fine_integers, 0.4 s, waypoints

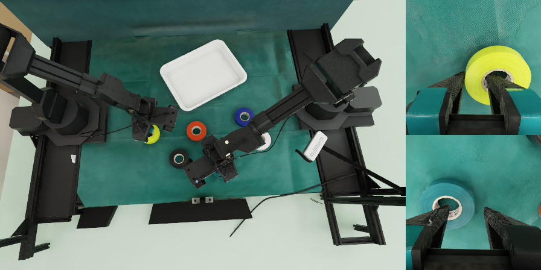R -197 -62 36, -2 3 -100, 88 47 0, 42. L -47 175 29, -1 -1 -100, -97 24 0, 25. Camera -315 -11 807, 28 -1 -96, -6 -100 -1
-19729,-6204,3593,-16073,-26635,-300,4193,-4678,17475,2925,19313,-24606,79,2489

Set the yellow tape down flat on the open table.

-19614,-6457,2061,-16167,-26769,-74,4180,-4691,17720,1942,19391,-24709,-102,0
